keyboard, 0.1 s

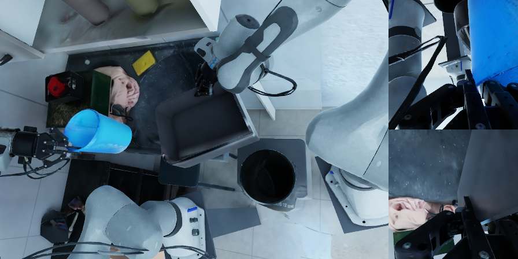R -387 834 401, -73 65 -21, 24 -3 -97, 16. L -693 595 167, 73 68 -7, 20 -11 97, 10. Camera 950, -42 87 27, 90 43 0

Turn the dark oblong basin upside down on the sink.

R> x16 L> a14 r3 s7 q2 x10
